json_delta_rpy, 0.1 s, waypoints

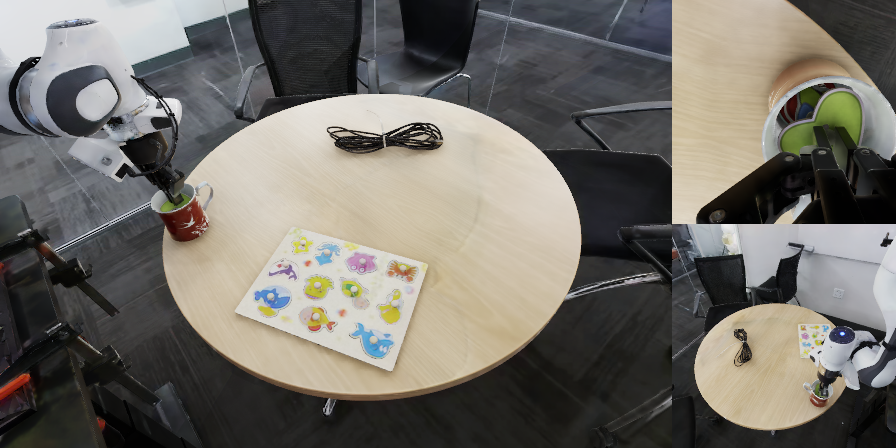R 423 198 89, 0 -1 -100, -26 96 -1, 12. Camera 341 -493 589, 39 56 -73, 75 -65 -9

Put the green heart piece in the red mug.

{"arm": {"position": {"x": 0.0, "y": -0.7, "z": -0.4}, "rotation": {"roll": -0.1, "pitch": 0.3, "yaw": 0.2}, "grip": 0.28}}
